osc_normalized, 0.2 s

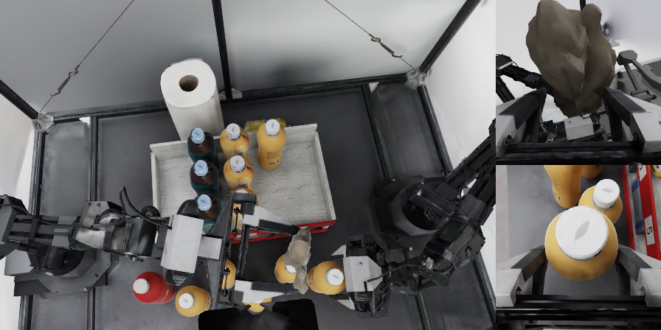R -150 -170 237, 7 63 -78, 100 -6 5, 65. L -136 -68 561, -25 -97 -1, -96 25 -10, 57. Camera -180 -4 1062, 34 -2 -94, -12 -99 -2

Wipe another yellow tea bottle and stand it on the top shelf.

[0.002, -0.014, 0.345, -0.002, 0.004, -0.045, 0.30, 0.000, 0.000, 0.000, 0.000, 0.000, 0.000, 0.52]
